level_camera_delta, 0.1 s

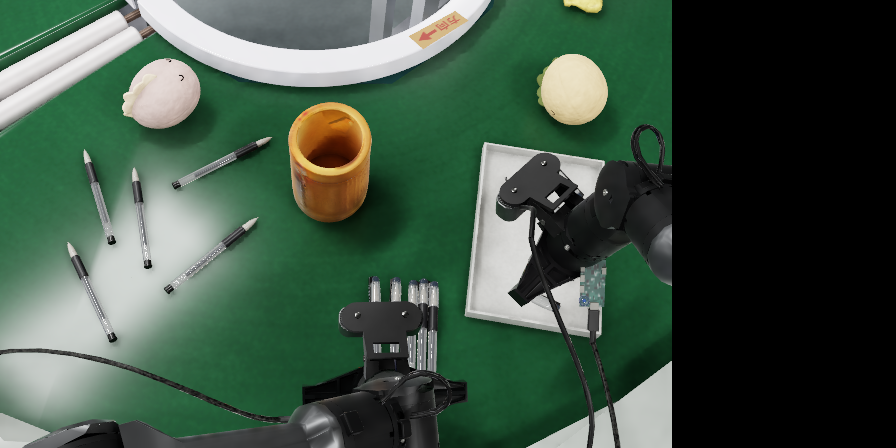R 249 784 351, -11 98 15, -73 2 -68, 25. L 60 826 225, -1 92 38, -100 0 -3, 5. Camera 850, 2 89 45, 100 -2 0

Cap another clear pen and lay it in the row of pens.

R505503502501515499501 L500502500500500500513
